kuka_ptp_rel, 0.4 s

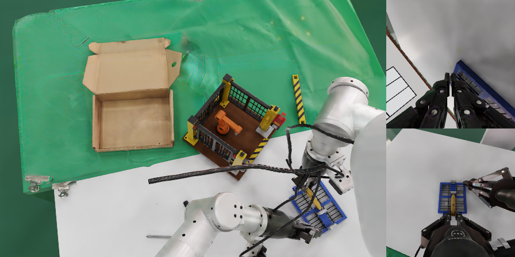R joints 77 23 -164 76 -121 90 119, 254 -164 31, -24 -9 -97, -35 94 0, 14. L joints -41 -19 144 -75 -83 51 125, 127 -158 37, -21 -79 -58, 60 36 -71, 3. Camera 148 184 988, 33 -5 -94, -15 -99 0

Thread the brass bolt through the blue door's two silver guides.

R: PTP_REL {A1 -0.86, A2 -0.30, A3 1.57, A4 -0.20, A5 -1.07, A6 0.77, A7 -0.64}
R: GRIP(0.0)
L: PTP_REL {A1 0.03, A2 0.08, A3 -0.01, A4 0.10, A5 -0.02, A6 -0.02, A7 -0.02}
